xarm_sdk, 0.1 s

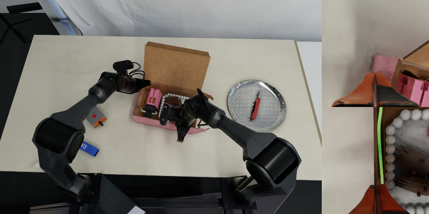R 233 -69 84, -1 15 -99, 98 -20 -4, 3. L 402 110 84, 36 -25 -90, 5 -96 29, 0. Camera -5 -2 885, 37 1 -93, 2 -100 0
right.set_servo_cartesian([232.8, -68.7, 84.3, -177.9, -8.4, 78.4])
right.set_gripper_position(25)
left.set_servo_cartesian([402.3, 110.1, 84.4, 162.2, -19.2, 8.8])
left.set_gripper_position(0)

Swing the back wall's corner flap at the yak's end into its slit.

right.set_servo_cartesian([227.3, -74.6, 85.4, -178.2, -8.9, 78.9])
right.set_gripper_position(0)
left.set_servo_cartesian([385.5, 125.3, 116.2, 167.8, -17.9, 2.7])
left.set_gripper_position(170)
